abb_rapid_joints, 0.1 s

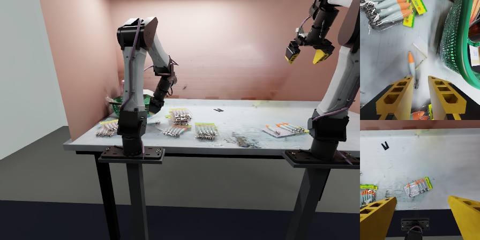R joints -12 78 98 -83 -5 -11, 280 -357 318, 46 -1 -89, 0 -100 2, 94. L joints -14 102 65 -50 -30 -115, 331 311 74, 17 47 -87, 96 14 26, 26. Camera -519 126 329, 94 4 -33, 5 -100 0
T_ROB_R: MoveAbsJ [-12.4,78.4,98.0,-82.9,-4.9,-11.3], vmax, fine, tool0;
T_ROB_R: g_MoveTo 94.4;
T_ROB_L: MoveAbsJ [-14.1,102.2,65.2,-49.8,-29.8,-115.1], vmax, fine, tool0;
T_ROB_L: g_MoveTo 26.1;

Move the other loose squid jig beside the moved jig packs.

T_ROB_L: MoveAbsJ [-12.6,102.6,63.9,-50.5,-30.3,-115.7], vmax, fine, tool0;
T_ROB_L: g_MoveTo 26.4;
